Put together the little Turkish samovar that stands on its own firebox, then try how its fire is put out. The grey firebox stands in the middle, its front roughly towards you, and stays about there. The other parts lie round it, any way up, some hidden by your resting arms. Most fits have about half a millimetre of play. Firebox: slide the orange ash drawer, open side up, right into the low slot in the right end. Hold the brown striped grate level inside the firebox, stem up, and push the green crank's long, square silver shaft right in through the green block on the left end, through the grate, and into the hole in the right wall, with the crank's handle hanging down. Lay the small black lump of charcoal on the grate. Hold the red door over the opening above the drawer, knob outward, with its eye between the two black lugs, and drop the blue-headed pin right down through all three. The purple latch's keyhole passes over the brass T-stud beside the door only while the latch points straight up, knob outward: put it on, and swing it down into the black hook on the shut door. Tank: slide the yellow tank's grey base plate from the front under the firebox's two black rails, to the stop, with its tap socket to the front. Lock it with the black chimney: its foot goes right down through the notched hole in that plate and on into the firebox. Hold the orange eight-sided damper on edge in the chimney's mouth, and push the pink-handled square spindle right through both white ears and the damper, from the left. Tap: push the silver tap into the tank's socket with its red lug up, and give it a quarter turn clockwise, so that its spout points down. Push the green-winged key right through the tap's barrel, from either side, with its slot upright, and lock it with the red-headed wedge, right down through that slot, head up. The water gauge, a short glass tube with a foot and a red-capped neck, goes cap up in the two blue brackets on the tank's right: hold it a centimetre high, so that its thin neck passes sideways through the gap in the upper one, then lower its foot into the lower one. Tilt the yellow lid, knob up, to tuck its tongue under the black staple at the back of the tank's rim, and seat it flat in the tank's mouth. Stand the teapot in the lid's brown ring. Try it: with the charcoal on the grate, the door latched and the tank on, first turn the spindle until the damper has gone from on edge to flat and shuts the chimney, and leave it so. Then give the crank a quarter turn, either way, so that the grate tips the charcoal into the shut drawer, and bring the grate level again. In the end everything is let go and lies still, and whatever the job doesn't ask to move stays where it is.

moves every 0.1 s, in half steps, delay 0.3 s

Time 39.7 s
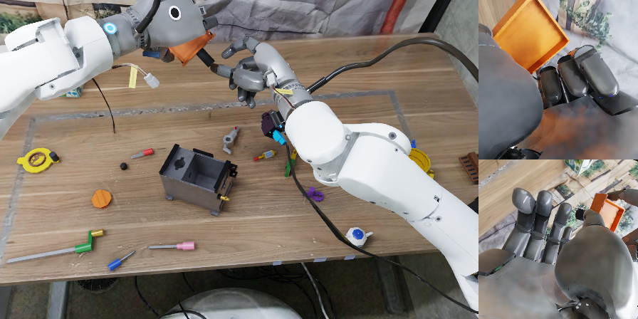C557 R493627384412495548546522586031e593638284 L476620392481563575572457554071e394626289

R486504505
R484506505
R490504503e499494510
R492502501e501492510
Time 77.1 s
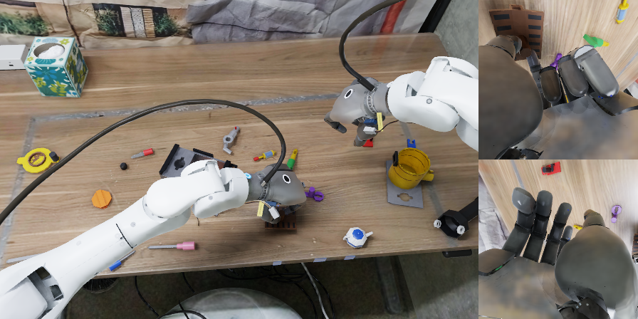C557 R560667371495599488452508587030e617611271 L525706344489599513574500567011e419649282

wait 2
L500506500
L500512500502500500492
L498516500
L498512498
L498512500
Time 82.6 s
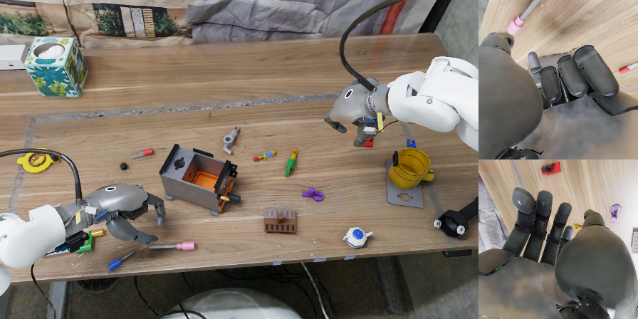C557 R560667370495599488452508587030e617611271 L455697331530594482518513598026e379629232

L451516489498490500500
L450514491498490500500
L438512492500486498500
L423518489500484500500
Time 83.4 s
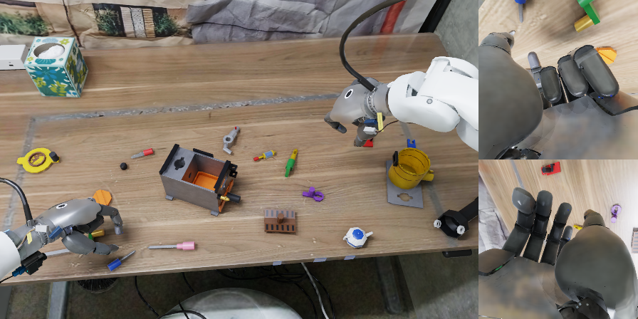C557 R560667370495599488452508587030e617611271 L434702329535593487502513599026e377622223

L450508495500490500500
L454504499502492500500
L454496501504492498500
L450500501504490498500
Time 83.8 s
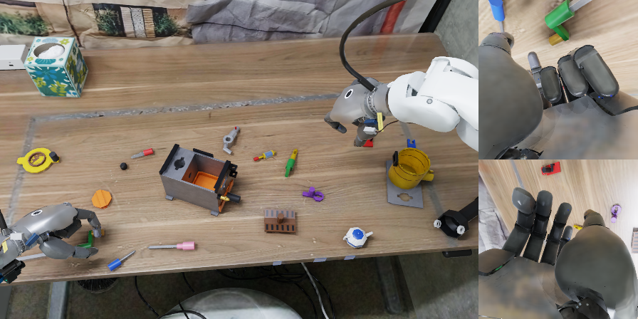C557 R560667370495599488452508587030e617611271 L421704328536593491493512599026e377621219

L458500499502490500500
L466500500502492500500
L474500500
L482506501502496500500
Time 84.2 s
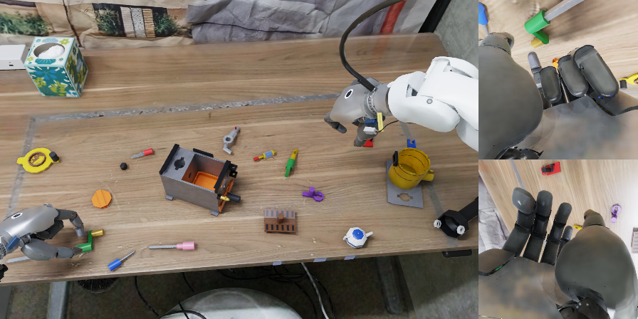C557 R560667370495599488452508587030e617611271 L413703328537593496488509599026e378620218

L488510503
L492512503502496500500
L492514503
L492514501502496498500
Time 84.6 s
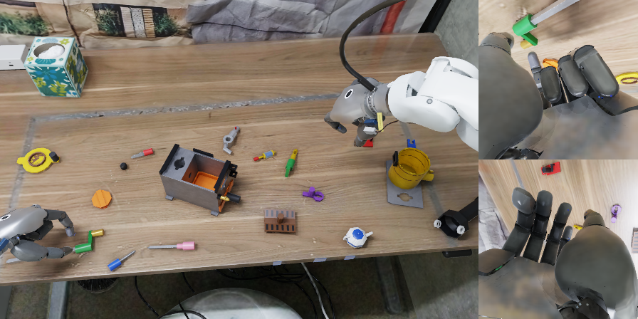C557 R560667370495599488452508587030e617611271 L409703329537593498486508599026e378620217

L492510501
L496506500
hold
hold
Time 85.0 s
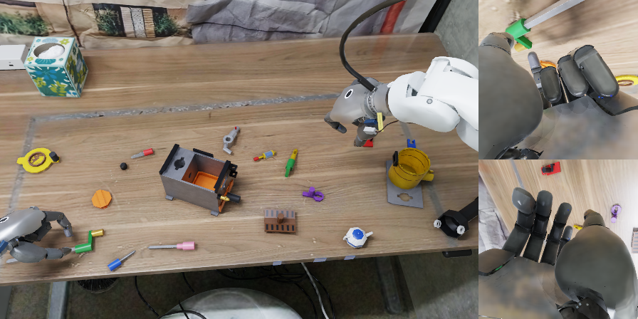C557 R560667370495599488452508587030e617611271 L407706329538593500483507598026e378622217

hold
L508516502
L514528503
L516528499
L512522501
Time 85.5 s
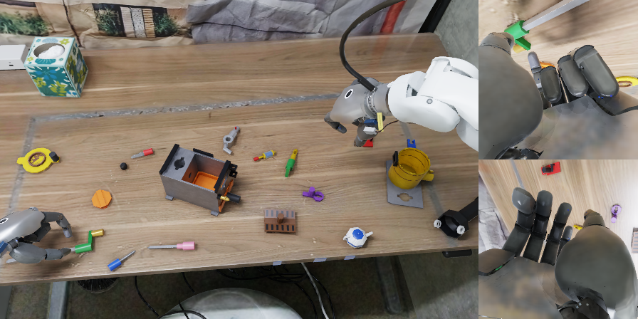C557 R560667370495599488452508587030e617611271 L407707329537593500483507598026e379623217

L510518501
L508516501
L506516500
L506514500
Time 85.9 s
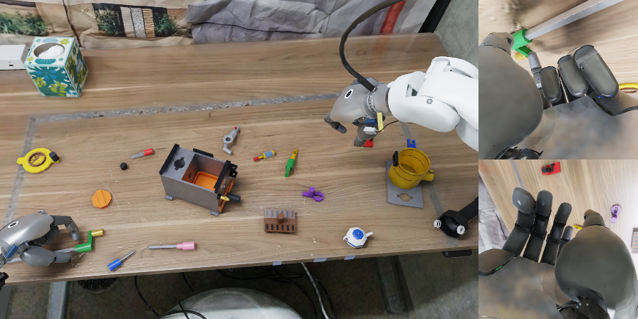C557 R560667370495599488452508587030e617611271 L410712330538593500483507598026e380626219

L506514500
L506512500
L502508500500500500472
L500502502500500500472
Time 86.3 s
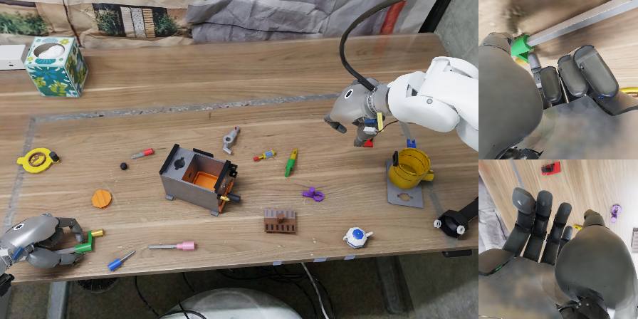C557 R560667370495599488452508587030e617611271 L412714330538593500483507598026e381627219

L500500502500500502487
L500500500500500502487
L500500498500500500487
hold
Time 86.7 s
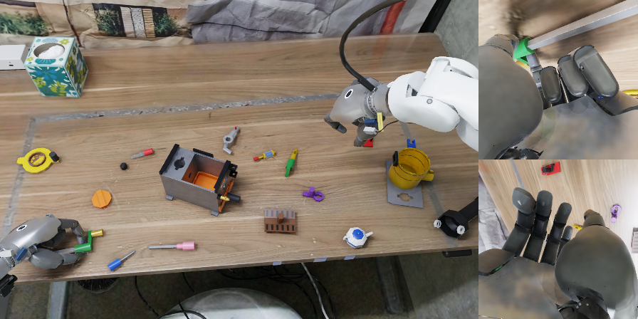C557 R560667370495599488452508587030e617611271 L412715330537593500483507598016e381628219

hold
hold
hold
R472510492497496510500 L500484500
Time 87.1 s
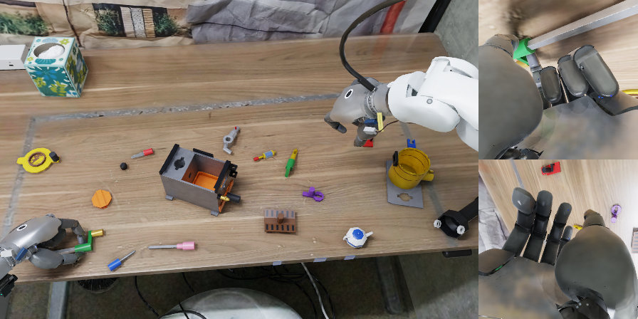C557 R560667370495599488452508587030e617611271 L412715330537593500483506598016e381628219

R445518485495490520500 L500466500
R439520482495488522500 L500460502
R439518482497490524500e486540493 L524460505500500494490
R433516478496490526500e485546491 L548460507499502486490
R439512478495490524500 L554464505501502484490
R449506481495492522500 L556470509501502482490
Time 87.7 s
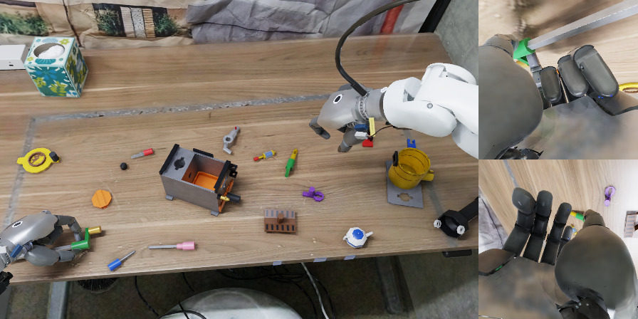C557 R548670367482597484445504584030e616615270 L413709330539592500482508598016e380626218

R449502483497494524500 L563470512501502478490
R445504479497494524500 L571468512501502478490
R467504486497496514500 L550478509501502486490
R469500486497496516500 L550478509501504486490
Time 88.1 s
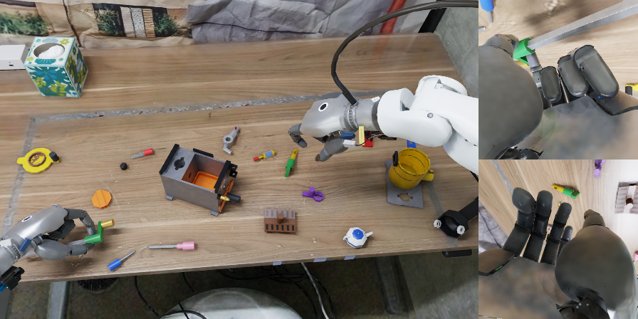C557 R536671363467592480440496580030e614621269 L424703331551586499484510598016e381627217

R457496483497494522500 L559472512501504482490
R451498477497494524500 L571466512503504478490
R469500486497498514500 L550476509503502484490
R471498484497498516500 L550478509501504484490
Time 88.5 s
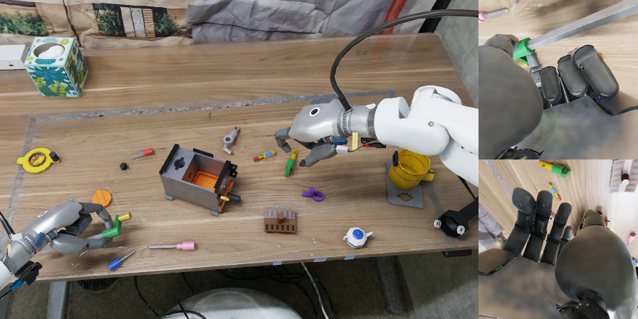C557 R528671360456587476438490578030e613624268 L435699333560580498487512598016e383630218

R461492484497498522500 L560474510501504480490
R457492479495496524500 L571468512503506478490
R473496486497498516500 L550478507501504486490
R475496488497498516500 L550478509501504486490
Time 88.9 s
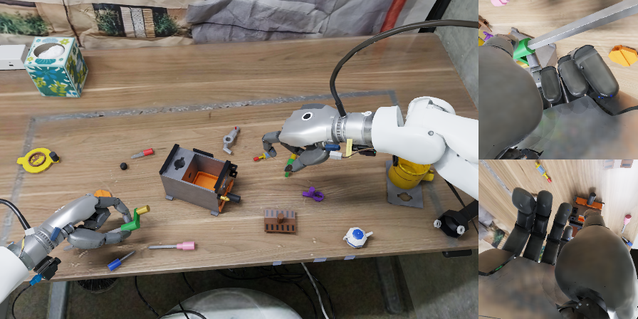C557 R521669357445580474438483577030e612627266 L445694334570572498490513599016e385634220

R469492484497498520500 L560474510501504480490
R463490482497498524500 L573468511503506476490
R475496486497500516500 L548480507503504486490
R479496489495500516500 L548480507501506486490
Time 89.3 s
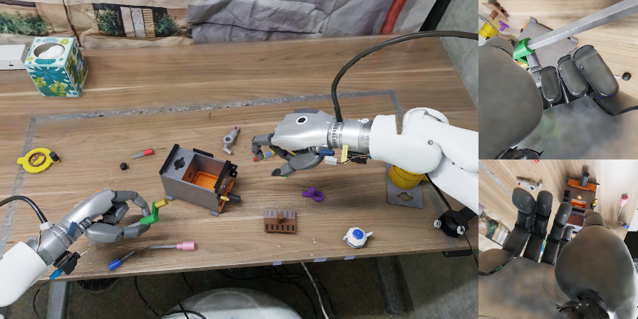C557 R514668354436571471440477576030e610630264 L456690336578563496495513599016e388639222

R475490488497502522500 L560474508501508480490
R471490486496502526500 L574468509502508476490
R481498487497500516500 L548480507501504486490
R485498491495500514500 L546482505501506486490
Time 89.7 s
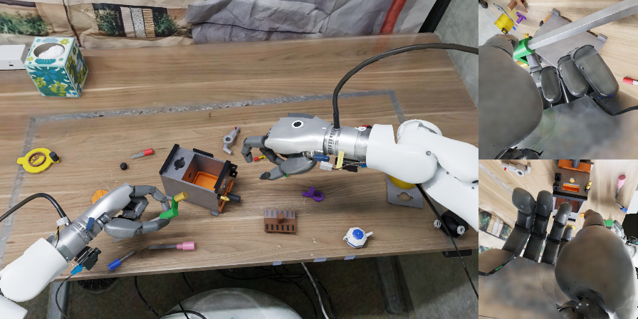C557 R509665351427561470443470577030e609633262 L467685337585553493500513599016e392644225

R484494493497502518500 L550480505503508482490
R485496491497502518500 L554480503503508482490
R487500491497502514500 L542484505501506486490
R488498493497500512500 L534486504501504490490
